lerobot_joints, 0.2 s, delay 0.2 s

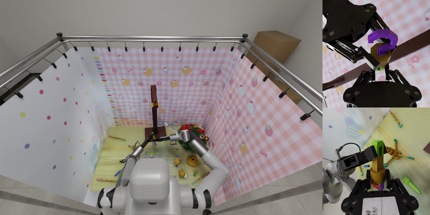R joints 53 46 -56 -97 102 51 15, 422 14 222, 5 94 -35, 63 -30 -72, 26. L joints 9 9 12 -122 112 -26 -1, 454 39 246, 79 -60 11, 42 40 -81, 16. Camera -113 -31 1173, 69 0 -72, 0 -100 1
{"right_j1.pos": 52.6, "right_j2.pos": 45.6, "right_j3.pos": -55.6, "right_j4.pos": -96.5, "right_j5.pos": 102.2, "right_j6.pos": 51.2, "right_j7.pos": 15.5, "right_grip.pos": 37, "left_j1.pos": 9.2, "left_j2.pos": 9.3, "left_j3.pos": 12.1, "left_j4.pos": -122.1, "left_j5.pos": 112.3, "left_j6.pos": -26.3, "left_j7.pos": -0.6, "left_grip.pos": 22}

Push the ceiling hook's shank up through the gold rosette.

{"right_j1.pos": 52.7, "right_j2.pos": 45.7, "right_j3.pos": -55.9, "right_j4.pos": -96.6, "right_j5.pos": 102.3, "right_j6.pos": 51.0, "right_j7.pos": 15.6, "right_grip.pos": 20, "left_j1.pos": 9.2, "left_j2.pos": 9.3, "left_j3.pos": 12.1, "left_j4.pos": -122.2, "left_j5.pos": 112.2, "left_j6.pos": -26.3, "left_j7.pos": -0.6, "left_grip.pos": 44}
